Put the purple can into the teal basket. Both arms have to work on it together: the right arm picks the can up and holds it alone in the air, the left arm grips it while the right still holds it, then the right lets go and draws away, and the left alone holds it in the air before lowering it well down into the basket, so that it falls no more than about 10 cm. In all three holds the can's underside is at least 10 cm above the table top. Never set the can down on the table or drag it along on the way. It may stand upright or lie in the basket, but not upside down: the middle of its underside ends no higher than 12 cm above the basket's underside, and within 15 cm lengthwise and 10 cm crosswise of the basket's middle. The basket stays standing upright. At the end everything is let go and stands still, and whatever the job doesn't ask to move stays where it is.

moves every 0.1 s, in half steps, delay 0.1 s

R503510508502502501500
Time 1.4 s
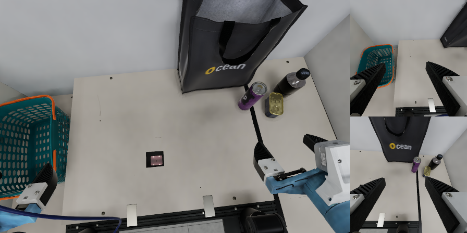C571 R565602269493564577599494515096 L424599253492561579600500509096

R507520516504504502500
R514544540509510504500
R519562560516514504500
R527582582520518504500
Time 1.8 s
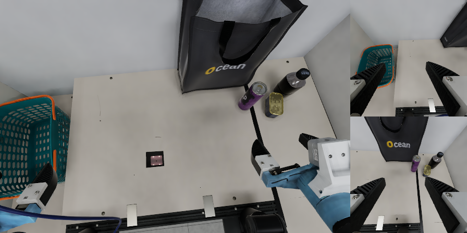C571 R566608272494564577599495512096 L424599253492561579600500509096

R533594593523520507500
R539598600526520506500
R539600605526518504500
R534596601529510499500
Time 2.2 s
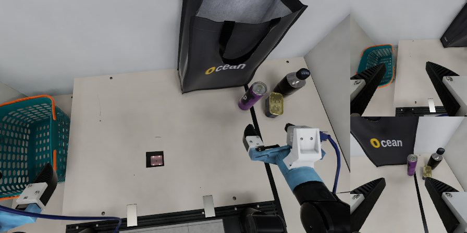C571 R571627286501557582600498501096 L424599253492561579600500509096

R533590598529506492500
R535568583527500487500
R521538558520494493500
R513536553519488497500
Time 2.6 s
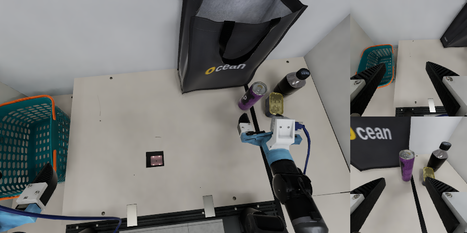C571 R577645300506548587600495496096 L424599253492561579600500509096

R506536550516482504500
R505540545512480507500
R502524531508484512500
R495514522506486511500
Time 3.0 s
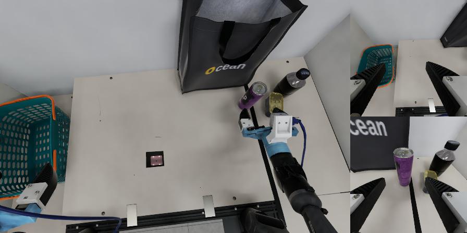C571 R580652308499543590600497502096 L424599253492561579600500509096

R495502513506492507500
R498494510506494502500
R499490508
R500492506
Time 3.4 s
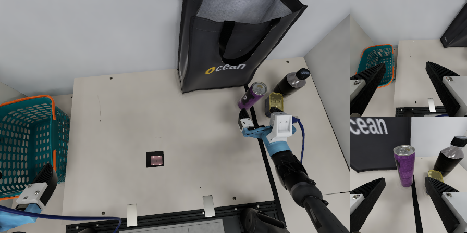C571 R580654309494542591600501506096 L424599253492561579600500509096

R500492506
R500490506
R500490506
R500492506
R500492506
R500490506
R500490506
R500492506
R500492506
R498496514
R499502523504500502500
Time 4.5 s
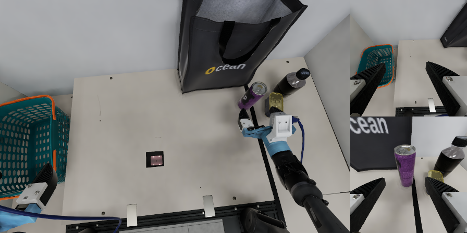C571 R579655309493542591600501507096 L424599253492561579600500509096

R497512544504504500500
R496520563504506500500
R498520573507506499500
R499518575507504499500
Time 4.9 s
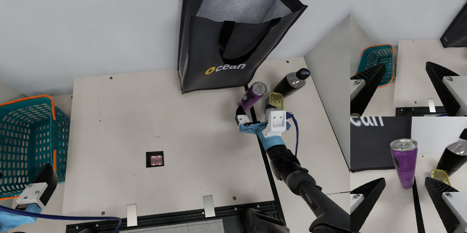C571 R579660315495543590600502505096 L424599253492561579600500509096

R499510566507502499500
R497506559507500499500
R498500542507500499500
R498494532507500499500
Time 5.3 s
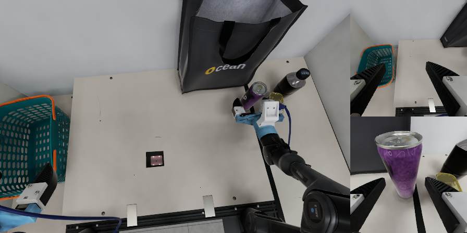C571 R579665324497543590600501503096 L424599253492561579600500509096

R500490522507500499500
R499488517505498498500
R499486513505498498460
R497486512505498498460
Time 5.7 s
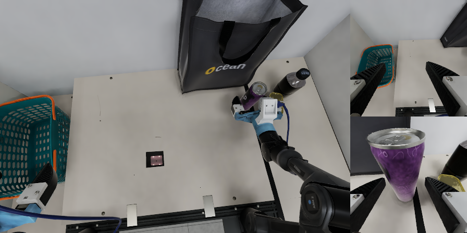C571 R579665326497543590600501503089 L424599253492561579600501509096

R498488510504498500460
R498488510504498500460
R498488510504498500460
R496488509504498500460
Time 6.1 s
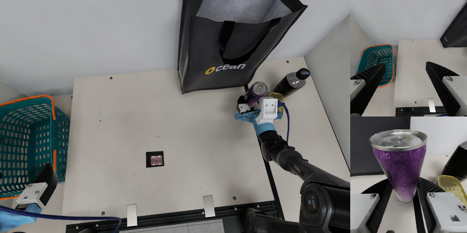C571 R579665326497543590600501503055 L424599253492561579600501509096

R496488509505498498460
R496488509
R498488510
R498490510
R498488510
R496488509
R496488509
R499488508
R499488508
R498488510
R496488509
R496488509
R496488509
R498488510
R499474508 L506500502501504503500
R499460508 L514502503500510504500
R497424501505496498490 L531504508503524510500
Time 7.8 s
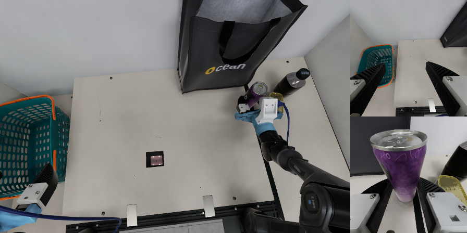C571 R579665326497543590600501503055 L424599253493561579600501508096

R496394494505492498490 L547506513507534516500
R495384485509482493490 L563510519508546523500
R500390478511476489490 L571506523511552526500
R477396462513464484490 L574504526513554527500
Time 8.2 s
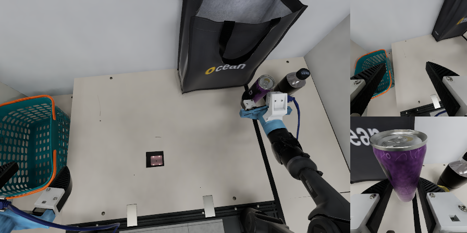C571 R578650325492540591600500509055 L433601255505561579598510486096

R453396451514454482490 L576506527513556527500
R408410441517444479490 L581508529513558527500
R373426435520438478490 L587512529509562525500
R352452433521436476490 L590514528507562525500
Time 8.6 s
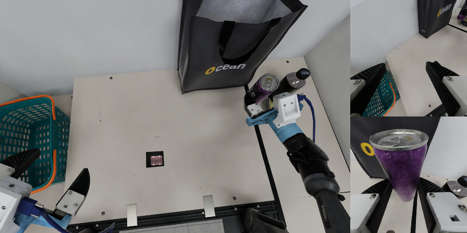C571 R570635317473534590594489532055 L444602258520558579587527458096

R341474428521436476490 L591514526509562525500
R337490429521436476490 L589512526509560525500
R341494430521436476490 L589510526509560525500
R342494431521436476490 L589508526510560523500
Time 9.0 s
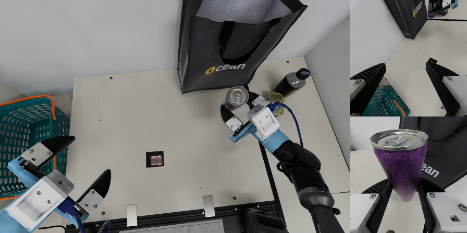C571 R544630307446530579574473561055 L458605262537561570561541432096

R343494429521436476490 L589502526511560522500
R345494430522438477490 L583500523511558520500
R346492433522438477490 L580500522509554519500
R359494442522444477490 L567504515507546516500
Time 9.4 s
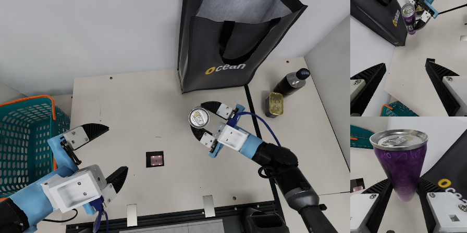C571 R517630294424531557543458580055 L471607266549565558529551419096

R370496449520450478490 L556504510505538513500
R395498461516464483490 L542502504503526508500
R413498471511476489490 L532500502500518504500
R440498484507488494490 L521498502499510502500
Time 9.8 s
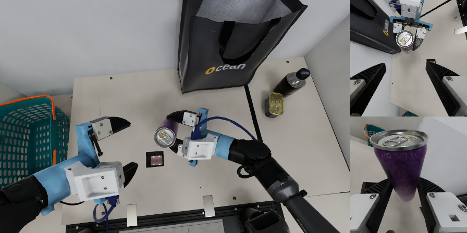C571 R496630284414535536513447584055 L478609268554568549508554416096

R459496494504496495490 L515498500498506499500
R480494502 L512498498
R493492508 L509500499
R496492509 L509500499
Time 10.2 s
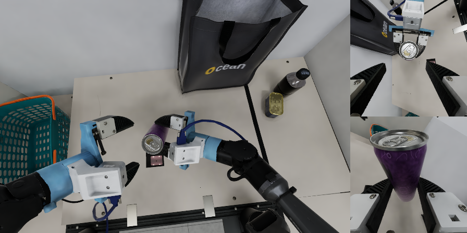C571 R489631281413538533508445583055 L479609268554569548505555416096

R498492510 L509498499
R498492510 L509500499
R499492508 L509500499
R499492508 L508500501
R499492508 L508498501
R499492508 L508498501
R499492508 L508500501
R497494507 L509500499
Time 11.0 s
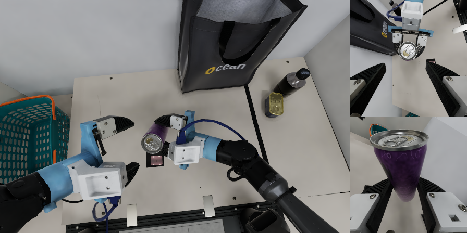C571 R489631282413537533508445583055 L480609268555569548504555416096

R498498504 L508498501
R499500502 L508500501
L508500501
L509500499
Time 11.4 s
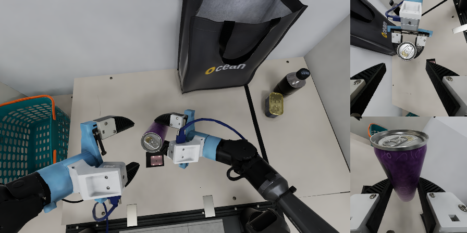C571 R489630283414537534509445583055 L480609268555569548504555416096

L518506503
L529512508
L546530521
L557544534
L553550539
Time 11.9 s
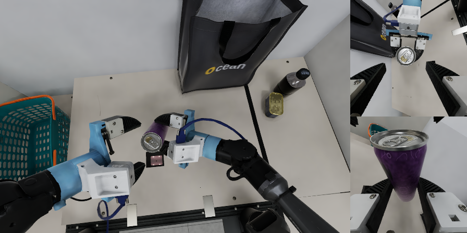C571 R489630283414537534509445583055 L484610269556569547503555416096

L546548536
L532534528
L522524520
L514514512
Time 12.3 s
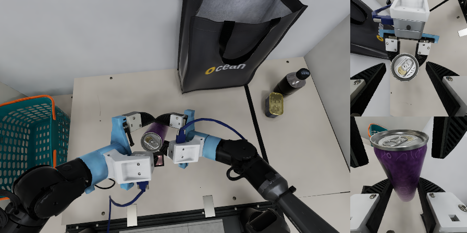C571 R489630283414537534509445583055 L491617274556569546503554416096

L510510506
L507508505499498497460
L505508504499498497460
L505508504499498497460
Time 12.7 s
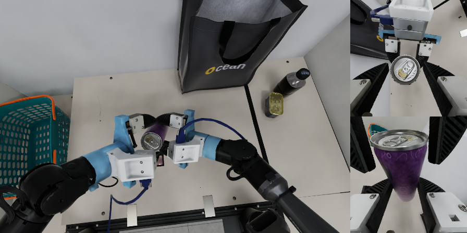C571 R489630283414537534509445583055 L492618275556569547503554416073

L505506504499498497460
L505506504499498497460
L506506502499498497460
L506506502499498497460
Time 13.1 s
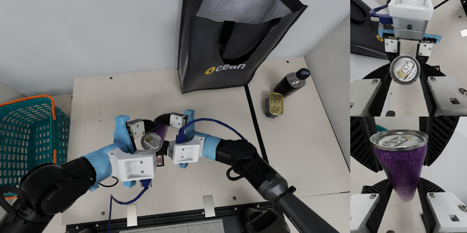C571 R489630283414537534509445583055 L492618275556569547503554416055

L506506502
L506506502
L506506502
L504504502
L504502502
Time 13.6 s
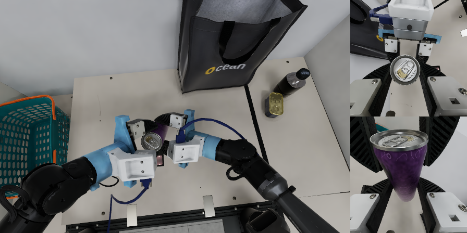C571 R489631283414538534509444583055 L492619275556568547503555416055

R499496497 L504502502
hold
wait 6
R498496499499500502540
R500496500499500502540
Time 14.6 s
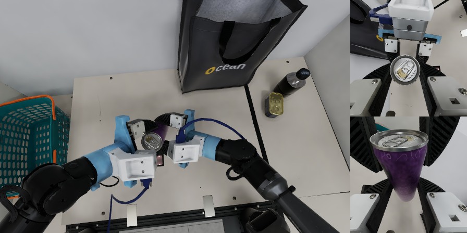C571 R489631283414538534509445583058 L492619275556568547504555416055

R501498498501500503535
R501500498503500499516 L497498497
R516496492 L497496497
R532492485 L497496497
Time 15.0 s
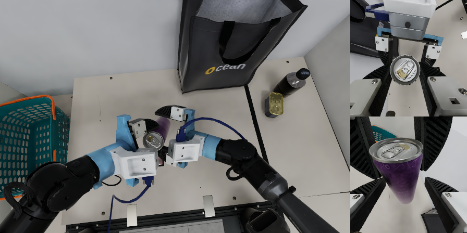C571 R489629283414536535511446584094 L493620276556568547506553416055

R567484473499506502500 L497496497
R599482465495514507500 L497496497
R607492466487528516500 L484496498
R602502473482538523500 L470496499
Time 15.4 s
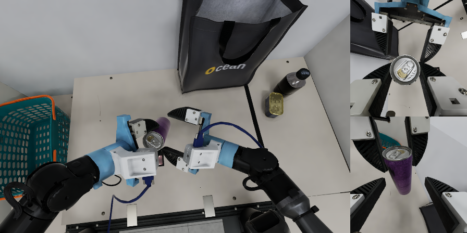C571 R500623279414532540519448583095 L493620275556568547506553415055

R594512482479542526500 L431496500501490498490
R589514493479544526500 L399492500502478496490
R579514498483536521500 L371490499499462491490
R570516498487530516500 L357490500499452487490
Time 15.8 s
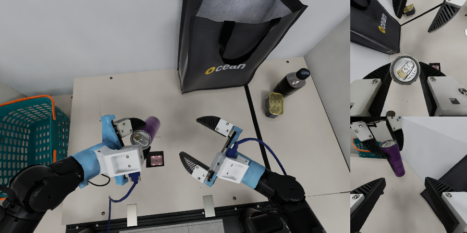C571 R515622276421524557546462580095 L482620277553567551516552416055

R548516498492518510500 L351492499496446483490
R532518496495508502500 L351494499495442481490
R515518495 L352494498495442481490
R507518494 L354494497495442481490
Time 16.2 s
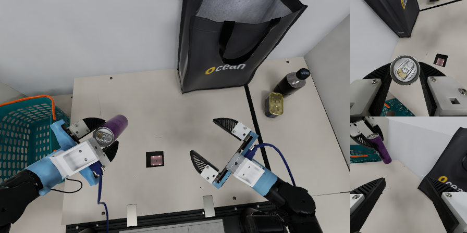C571 R523621276426521564558470576095 L456620279540564566548546426055

R504520495 L355494495494442482490
R505520498 L357494495496442483490
R504518500 L360496494494442482490
R503520499 L360496494495442481490
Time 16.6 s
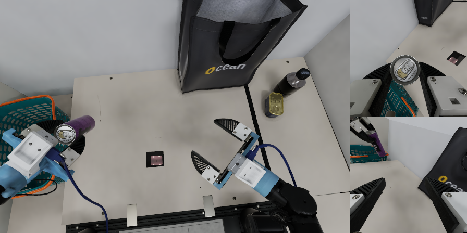C571 R523621276426521564558470576095 L430620280520563575577537448055

R503520499 L359498496495442481490
R503520499500498494500 L357496502493442480490
R503520499 L356494504495442481490
R503518497 L353492505494440482490
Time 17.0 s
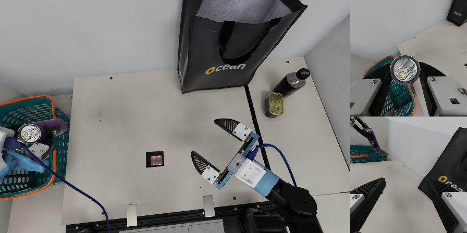C571 R523621276426521564557470576095 L406620281501564577594525478055

R504520500 L348494502493440484490
R504520500 L344494501493438484490
R504520500500500494500 L345502499493436484490
R503520499500500494500 L347510500493436484490
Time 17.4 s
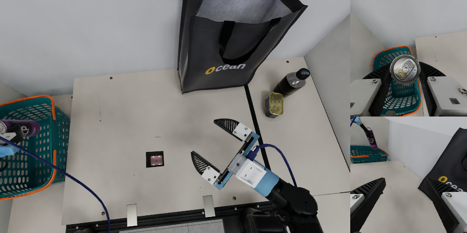C571 R523621276426520564557470576095 L382621282483568571599512512055

R504520500499500493500 L358534498489438485490
R504520500499500493500 L369554494485440483490
R504520500500500494500 L397580492480442481490
R504518502 L418596490476442479490
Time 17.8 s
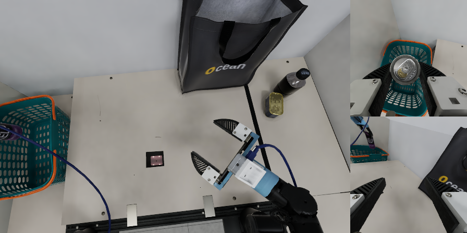C571 R523621276426521563557470577095 L360630283469577556589502546055

R504518502 L448616490475456481490
R504518502 L469628492477470482490
R504518502 L483628493481486488490
R504518502 L492628493486496492490
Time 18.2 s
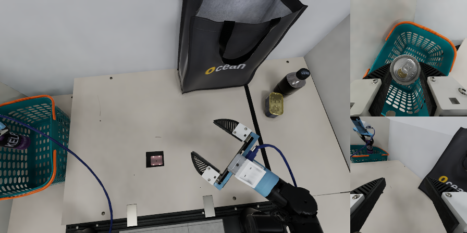C571 R523622276426521563557470577095 L352652282468587537574499567055

R504514502 L494616493492500499490
R504512502 L493604495
R504512502 L493586497498504506490
R504508502 L494576500498504506490
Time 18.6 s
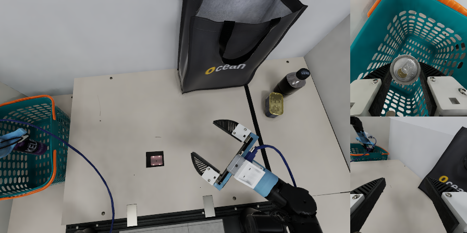C571 R523622275426522563556469577095 L352673281471590532572499569055

R504506502 L494558500498504504490
R504506502 L496544500498504504490
R504506502 L496526498498506504490
R504506502 L496514498498506504490
